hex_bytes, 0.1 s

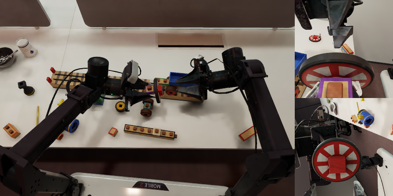R 106 572 320, -97 25 -2, 25 94 -24, 38. L 9 591 311, 98 19 -2, 1 -17 -99, 31. Camera 878, 0 90 44, 100 0 0

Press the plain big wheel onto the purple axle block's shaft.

80C88479E74B85779891F7C17B38798427898BAFFF
